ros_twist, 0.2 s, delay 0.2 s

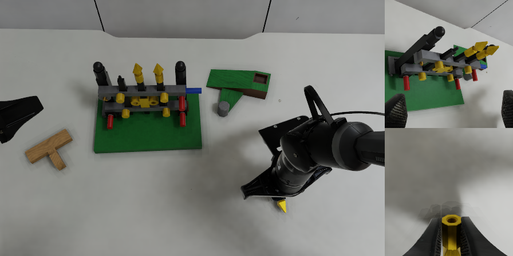R 228 -178 25, 0 -1 -100, 30 -95 1, 14. L 274 237 250, 71 -55 -44, -16 -73 66, 69. Camera 11 -14 700, 47 0 -89, 1 -100 0

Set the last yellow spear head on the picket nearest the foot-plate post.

right_twist: {linear: {x: 0.071, y: 0.227, z: -0.013}, angular: {x: -0.03, y: 0.00, z: -0.81}}
right_gripper: {position: 0.001}
left_twist: {linear: {x: 0.000, y: 0.000, z: 0.000}, angular: {x: 0.00, y: 0.00, z: 0.00}}
left_gripper: {position: 0.070}
